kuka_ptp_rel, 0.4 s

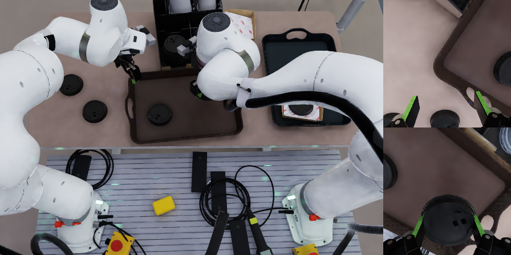R joints 31 -5 16 -130 2 127 5, 360 -44 104, 1 1 -100, 66 -75 0, 75. L joints -20 -13 -3 -139 0 127 27, 424 235 99, -1 1 -100, -74 -67 0, 87. Camera -174 29 1066, 37 -1 -93, -2 -100 1

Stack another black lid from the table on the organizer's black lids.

R: PTP_REL {A1 -0.84, A2 17.22, A3 -1.29, A4 25.81, A5 -4.45, A6 -9.16, A7 -3.04}
R: GRIP(65.8)
L: PTP_REL {A1 3.22, A2 -14.38, A3 6.61, A4 -17.29, A5 2.87, A6 3.28, A7 14.68}
L: GRIP(87.6)
